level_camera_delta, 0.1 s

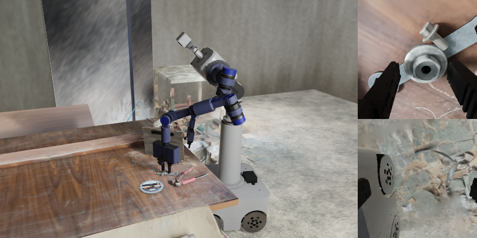R 88 1194 2593, -14 99 -3, -8 1 100, 82. L -68 839 1505, 0 100 0, -80 0 61, 37. Base. Camera 867, 0 34 94, 100 0 0

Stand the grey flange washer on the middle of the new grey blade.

R500500500 L500503500500500500468 B500500500
